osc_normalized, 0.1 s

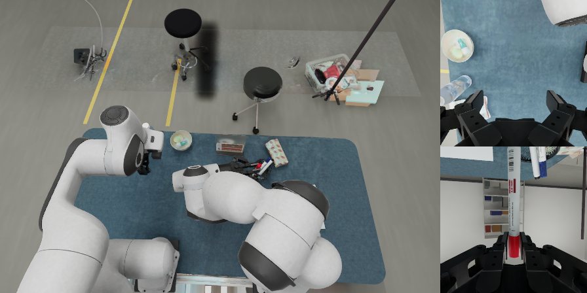R 334 -161 250, 24 -96 -16, 97 25 -1, 15. L 338 251 321, 1 2 -100, -100 0 -1, 85. Camera 42 -22 1138, 40 1 -92, 1 -100 0

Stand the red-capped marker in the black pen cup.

[0.048, -0.094, 0.001, -0.071, -0.013, 0.000, 1.00, 0.000, 0.000, 0.000, 0.000, 0.000, 0.000, -1.00]
